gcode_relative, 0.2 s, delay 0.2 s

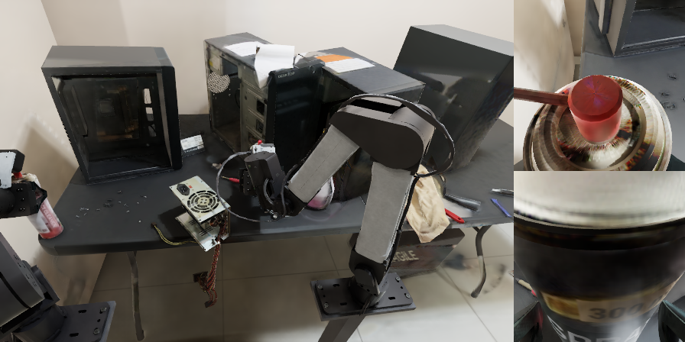R 348 -125 84, 93 0 -36, 0 -100 2, 74. L 246 408 124, 81 1 -58, 3 -100 3, 45. Camera -244 -3 566, 77 -15 -62, -14 -99 7

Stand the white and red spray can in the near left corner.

T1 G91 G1 X-0.6 Y-0.2 Z-0.1 A0.0 B0.0 C0.0 S74.4
T2 G91 G1 X-0.4 Y0.0 Z-0.6 A0.1 B0.3 C0.0 S0.0
